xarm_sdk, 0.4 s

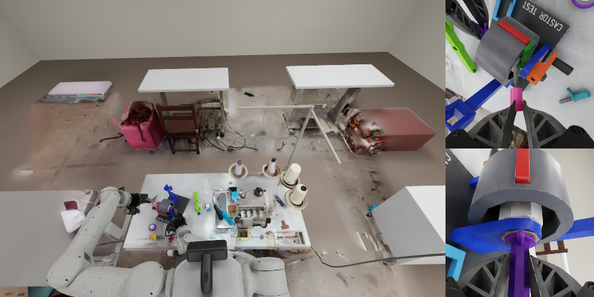R 425 251 77, 86 42 -30, 39 -15 91, 16. L 449 378 179, 35 -42 -84, -10 87 -48, 11. Camera -71 -56 1216, 66 -2 -75, -5 -100 -2
right.set_servo_cartesian([425.4, 251.4, 77.0, 108.0, -17.0, 110.9])
right.set_gripper_position(163)
left.set_servo_cartesian([448.6, 378.2, 179.0, -150.0, 15.2, -164.9])
left.set_gripper_position(117)

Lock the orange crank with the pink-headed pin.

right.set_servo_cartesian([425.7, 253.5, 77.8, 108.1, -17.3, 111.2])
right.set_gripper_position(9)
left.set_servo_cartesian([486.4, 359.7, 160.2, -159.5, 34.2, -206.6])
left.set_gripper_position(0)
